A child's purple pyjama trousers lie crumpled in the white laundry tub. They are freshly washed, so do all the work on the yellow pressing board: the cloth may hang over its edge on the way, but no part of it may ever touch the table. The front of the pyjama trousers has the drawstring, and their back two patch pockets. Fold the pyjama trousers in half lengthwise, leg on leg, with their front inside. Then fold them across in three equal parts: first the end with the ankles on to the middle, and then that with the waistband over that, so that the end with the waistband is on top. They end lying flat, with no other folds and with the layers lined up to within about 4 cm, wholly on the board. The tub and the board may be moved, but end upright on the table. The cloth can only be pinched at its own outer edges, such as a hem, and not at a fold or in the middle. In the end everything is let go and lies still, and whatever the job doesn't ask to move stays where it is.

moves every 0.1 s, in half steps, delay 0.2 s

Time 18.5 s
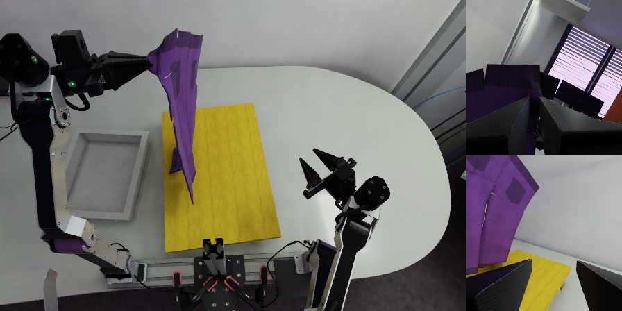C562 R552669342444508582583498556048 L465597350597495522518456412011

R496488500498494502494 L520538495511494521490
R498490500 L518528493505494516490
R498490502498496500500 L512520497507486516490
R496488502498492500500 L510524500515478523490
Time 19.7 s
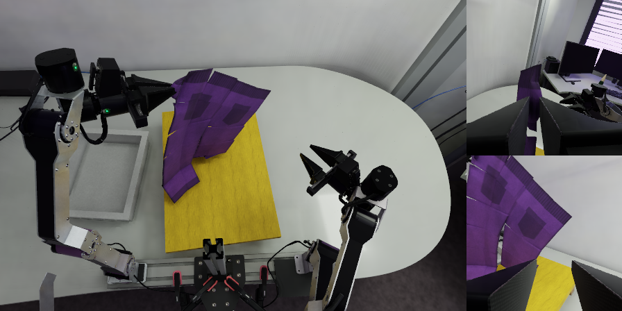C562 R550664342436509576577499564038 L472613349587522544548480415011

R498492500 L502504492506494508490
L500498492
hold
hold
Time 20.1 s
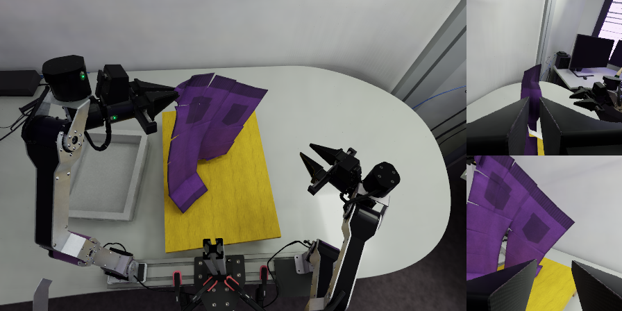C562 R550663342434509574575500567038 L473615349582526550555487417011

hold
hold
hold
hold
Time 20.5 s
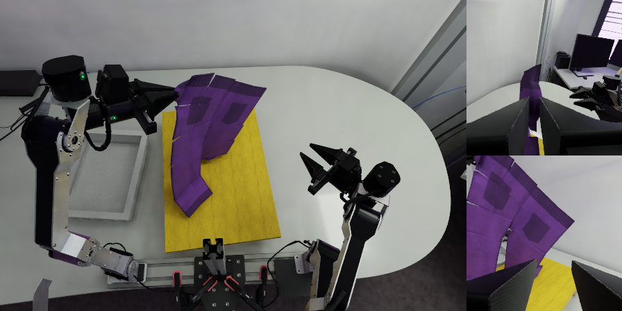C562 R550663342434509574575500567038 L473615349582526550555488417011

hold
hold
hold
hold
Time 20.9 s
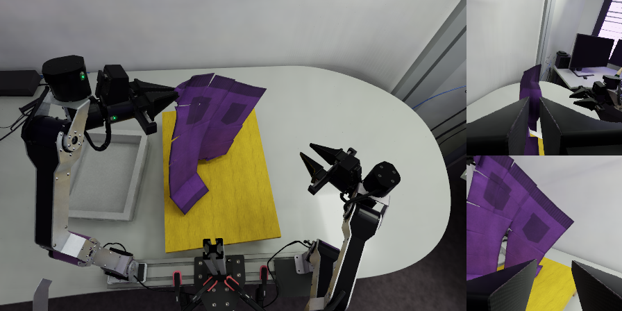C562 R550663342434510574575500567038 L473615349582526550554488417011

hold
hold
hold
hold
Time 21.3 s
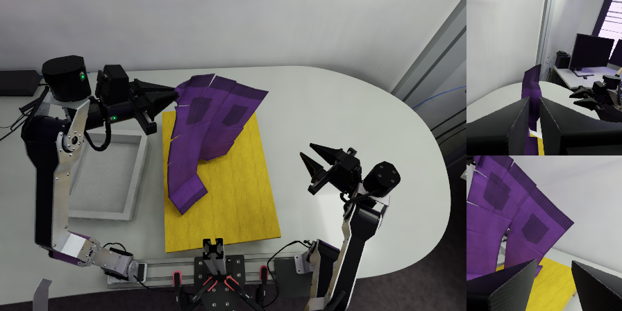C562 R550663342434510574575500567038 L473615349582526550554488417011

hold
hold
hold
hold
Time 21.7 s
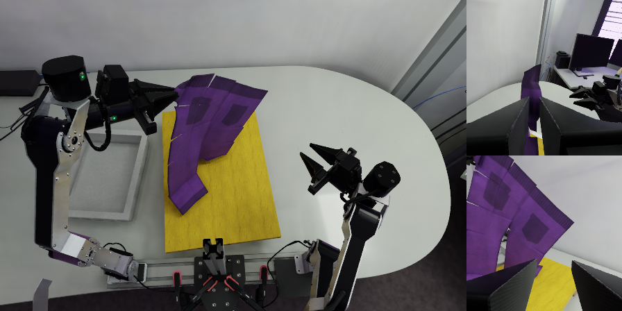C562 R550663342434510574575500567038 L473615349582526550554488417011

hold
hold
hold
hold
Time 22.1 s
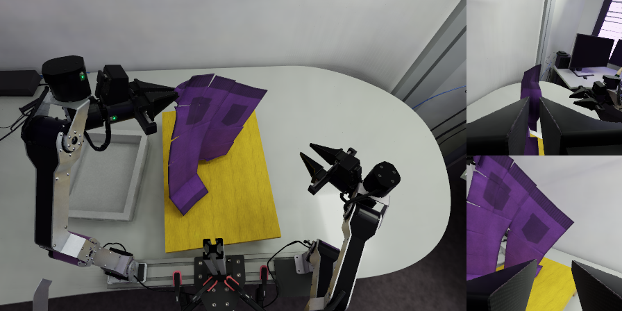C562 R550663342434510574575500567038 L473615349582526550554488417011

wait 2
R487500521486504503500
R474502541472506507500
R460500548466502508500
R461498550463504510500
R461498552463504510500
R459498552466504508500
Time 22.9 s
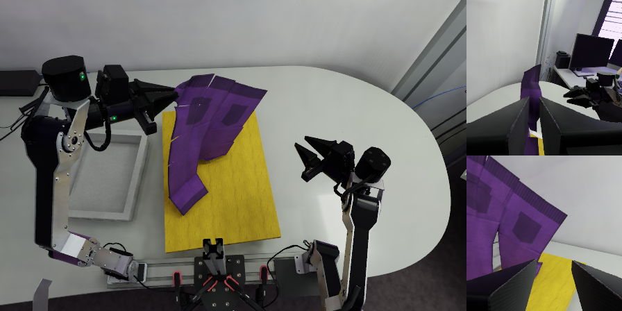C562 R546663350438520576578516560038 L473615349582526550554488417011

R459500552464504508500
R459498552464504508500
R461498554464504508500
R461498554464504508500
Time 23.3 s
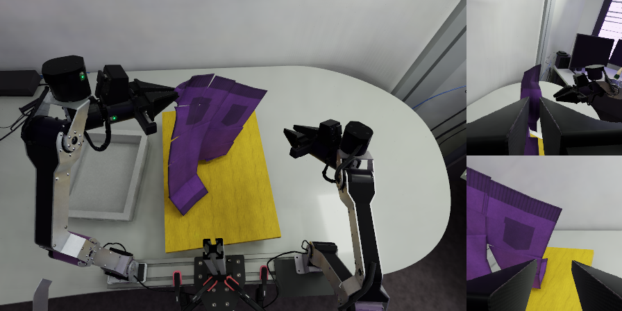C562 R540663359440535572579536550038 L473615349582526550554488417011

R476500535480502505500
R478500533482502503500
R478500531478506505500
R474496535480504505500
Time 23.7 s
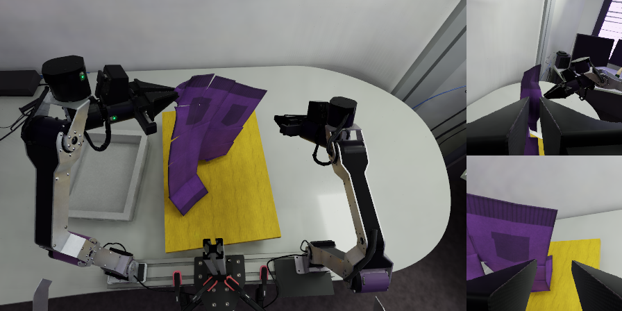C562 R534663368439546565578549539038 L473615349582526550554488417011

R483502521488502503500
R485502517490502502500
R487500515488502501500
R485498517490500504500
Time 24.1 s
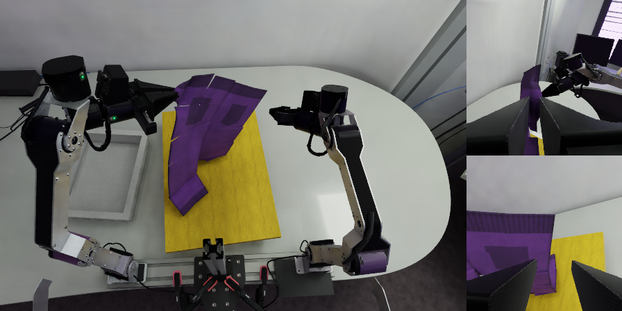C562 R531663373440551561578555530038 L473615349582526550554488417011

R487502515490502504500
R487502513490502502500
R485500513490500502500
R487500515490502502500
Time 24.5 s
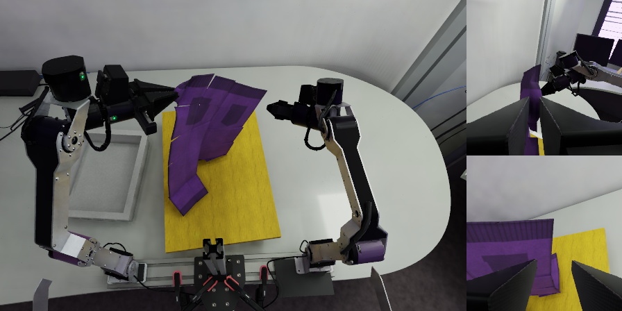C562 R530663376439554559577559525038 L473615349582526550554488417011

R492500510494502502500
R494500504
R496500500
R496500500
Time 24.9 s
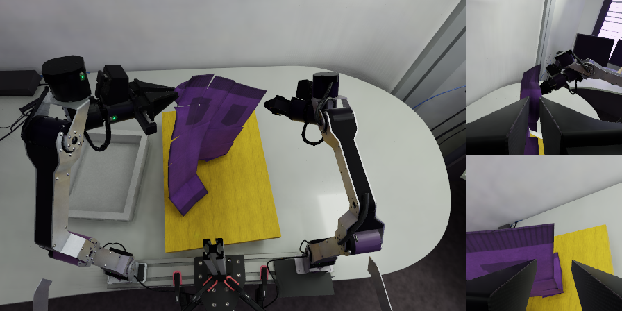C562 R528663378439556556576561521038 L473615349582526550554488417011

R496500500
hold
hold
hold
hold
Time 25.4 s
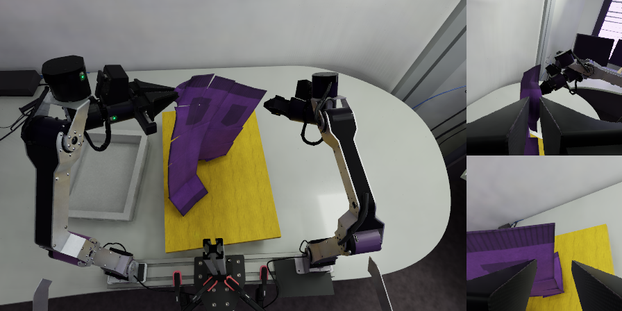C562 R528663378439556556576561521038 L473615349582526550554488417011

R489506511
R481510521
R477514523
R481512521
R483508517
R487506515
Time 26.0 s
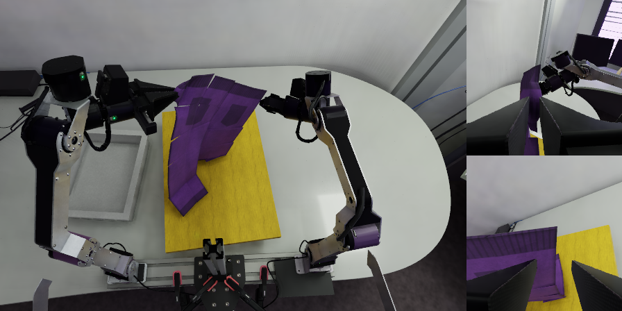C562 R525665381440557556576561521038 L473615349582526550554488417011

R492504510
R494502510
R491502512
R491502512
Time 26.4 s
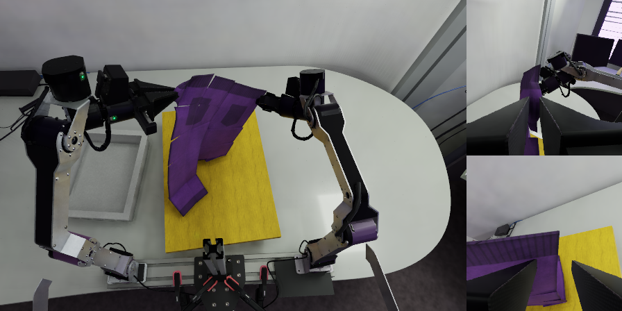C562 R523666383440557556576561521038 L473615349582526550554488417011

R494502508500498500485
R496500506500500500485
R498500504500500500484
R498500502500500500491
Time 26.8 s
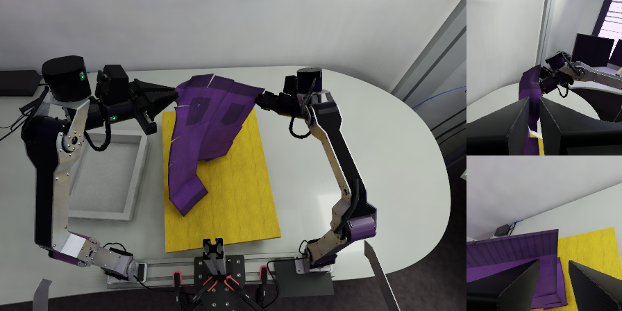C562 R521666384439557556576561521028 L473615349582526550554488417011

R498500502502500500480
R500500502502500500483
R500498500500498500489
R500500500500500500489
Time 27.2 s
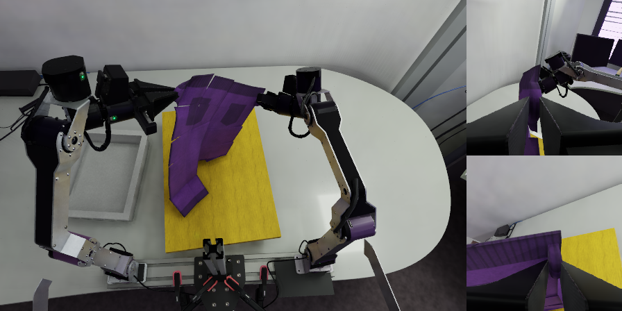C562 R521666385439556556576561521012 L473615349582526550554488417011

R500500500500500500489
R500500500
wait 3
R501474516516502497490 L485492517516498497490
R502448532532502494490 L468484532532496496490
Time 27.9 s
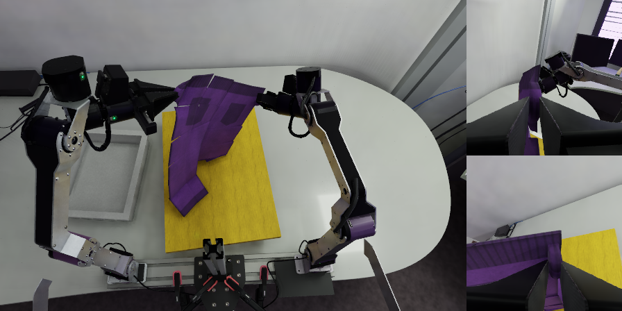C562 R521666385439556556576561521011 L473615349582526550554488417011

R502430542542502492490 L456484542538494494490
R500428542542504492490 L456484540538496494490
R498428540542504494490 L456486542538496494490
R496430538540502494490 L458486544536496496490
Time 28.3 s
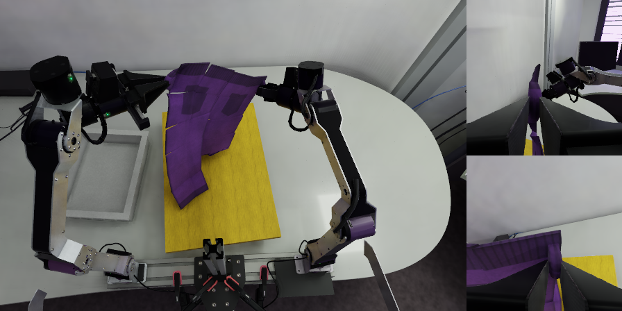C562 R522657391443546568580552531011 L467611355582512556556504417011

R496432540540504492490 L458488544536496496490
R496432540540504492490 L460486546538496494490
R494432538540502492490 L460488548538496494490
R494432540540504492490 L461492550536496494490
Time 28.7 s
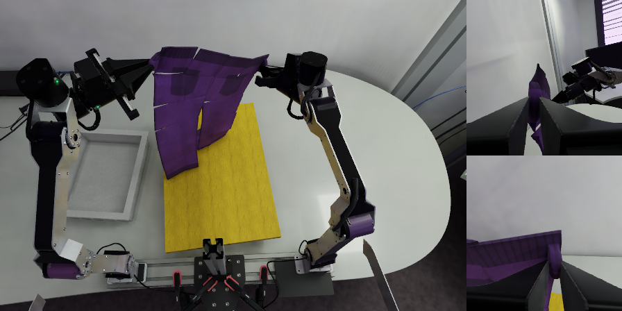C562 R522643398447528580583537542011 L459607363581493559558525423011

R490430538540504494490 L463496556534496494490
R486432535540504494490 L465496560534496494490
R484432535540504492490 L467498564534496496490
R482432533540504492490 L467498564534496496490
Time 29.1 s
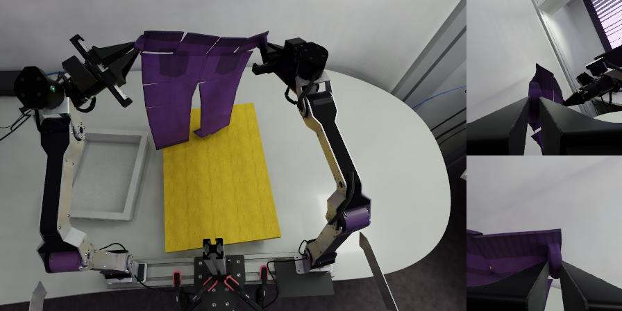C562 R521630405450507586586519548011 L452602370578473556562543434011

R482430533540504494490 L469500567534496494490
R482430533540502494490 L471496567536496494490
R483436529538502494490 L473498565534496494490
R483446525532502496490 L475500559528496493490
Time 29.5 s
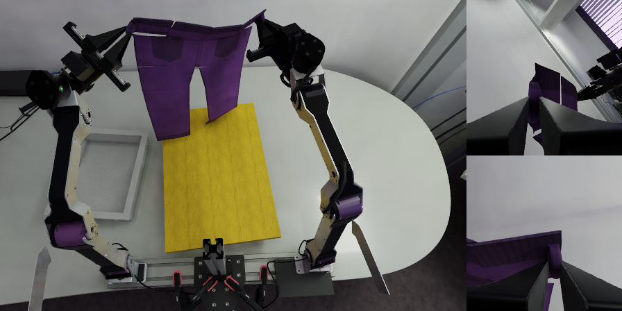C562 R518616411452486587588500548011 L447601380577457548564556448011

R485456519526502497490 L478502549522496495490
R491472512516502499490 L486502531512498497490
R494476510512502499490 L489500525510498498490
R492474508514502497490 L489494519512498497490
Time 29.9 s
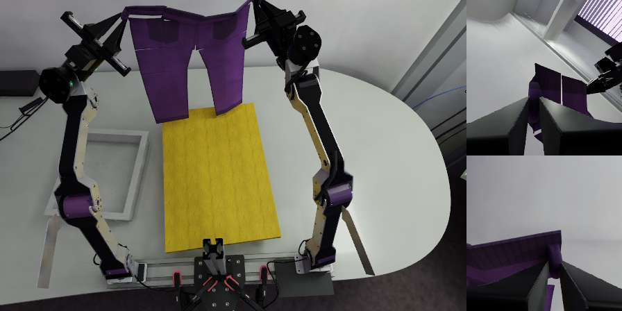C562 R516607415453470583588488546011 L444600390574447540567563460011

R492472508514502499490 L487496519512498497490
R494478508512500499490 L489502521508498498490
R494482506510500498490 L489502521508498498490
R496482506510500498490 L491500518508498496490
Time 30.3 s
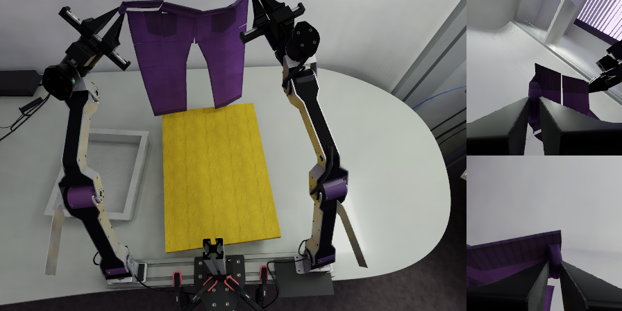C562 R515603417453465581588483544011 L442599392574443536568565465011

R496480504510500498490 L491500516508498496490
R496480504512500499490 L491502516508500498490
R498486502508500500490 L493502512
R500492500 L494504510
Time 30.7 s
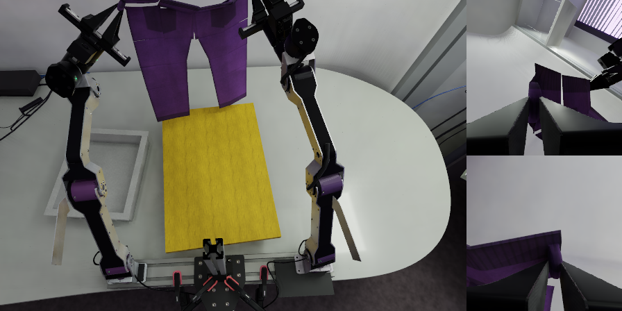C562 R514600418453461579588480542011 L441599395573440534569566470011

R500496500 L496502506
R500494498 L496500502
R500496498 L496502502
R500496498 L496502504
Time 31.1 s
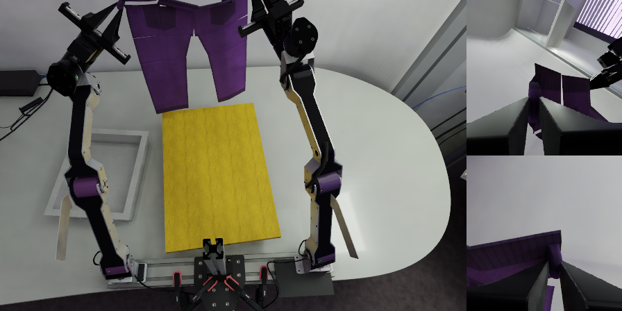C562 R514600419453459578588479542011 L441599396573440532568567471011

L496502502
L498502502
hold
hold
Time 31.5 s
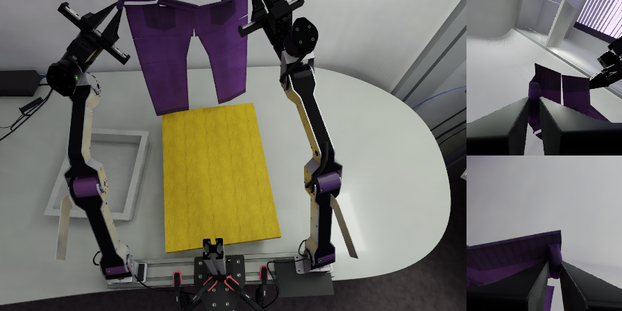C562 R514599419453459578588479542011 L441599396573439532569567471011

hold
hold
hold
hold
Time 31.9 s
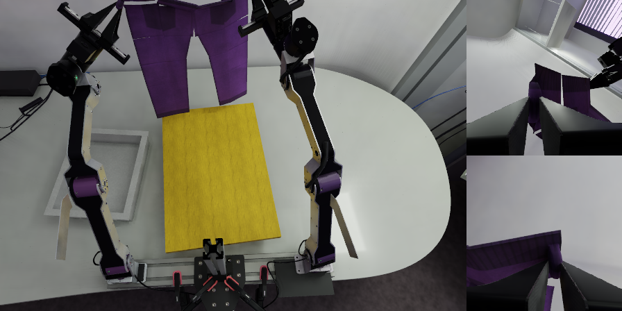C562 R514599419453459578588479542011 L440599396573439532569567471011

hold
hold
hold
hold
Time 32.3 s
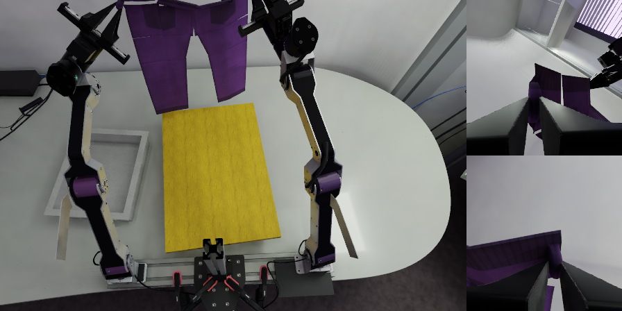C562 R514599419453459578588479542011 L440599396573439532569567471011

hold
hold
hold
hold
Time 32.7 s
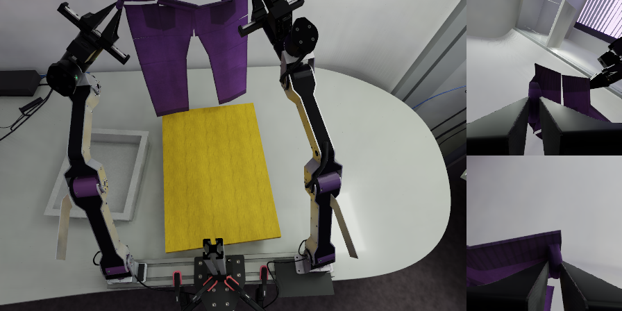C562 R514599419453459578588479542011 L440599396573439532569567471011

hold
hold
hold
hold
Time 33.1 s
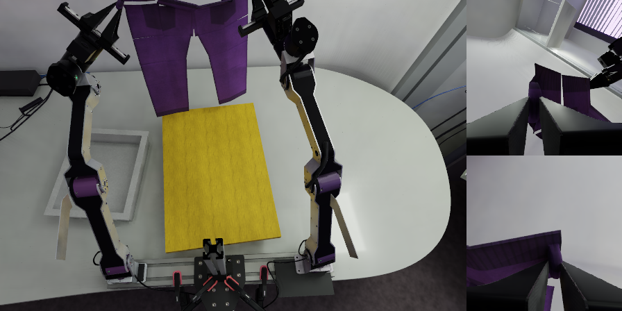C562 R514599419453459578588479542011 L440599396573439532569567471011

hold
hold
hold
hold
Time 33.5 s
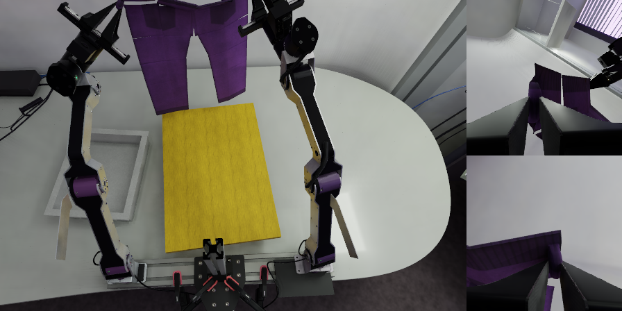C562 R514599419453459578588479542011 L440599396573439532569567471011

hold
hold
hold
hold
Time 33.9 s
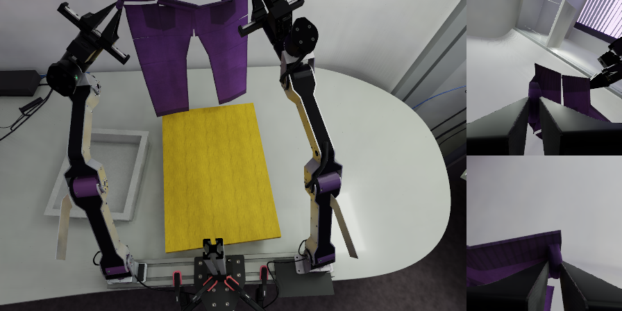C562 R514599419453459578588479542011 L440599396573439532569567471011

hold
hold
hold
hold
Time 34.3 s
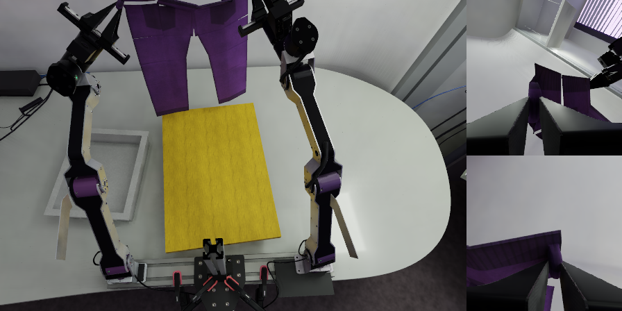C562 R514599419453459578588479542011 L440599396573439532569567471011

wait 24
R505522480495494490490 L505522480492504506490
R512544459489488479490 L512544461485510511490
R518544457489490479490 L512542453485510513490
R528536451491492482490 L511540448485510513490
R525544447489488479490 L511546444481512515490
R522544453489490481490 L510542450483510513490
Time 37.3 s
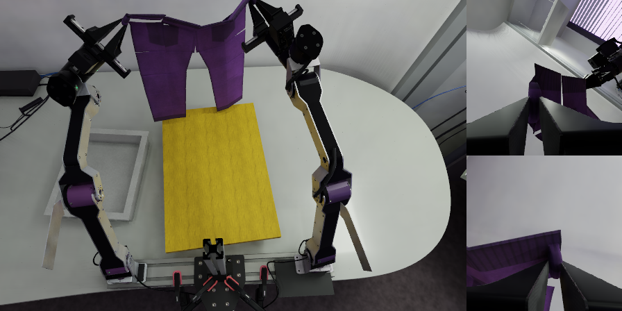C562 R513607413442470576581471551011 L442606390578447533563568461011

R524550459487492483490 L510544454486506509490
R520556457487492483490 L510554454484504505490
R522558459487492483490 L510558454482504505490
R520558461485494487490 L512560455482500501490
